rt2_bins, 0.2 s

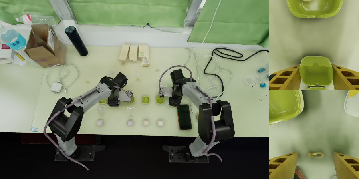R 316 -252 14, 0 -1 -100, 97 -22 0, 54. L 303 101 21, 0 1 -100, -100 0 0, 43. Camera 70 -26 903, 32 1 -95, 1 -100 -1

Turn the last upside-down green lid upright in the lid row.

0 128 128 127 128 128 128 110 128 128 128 128 128 128 176
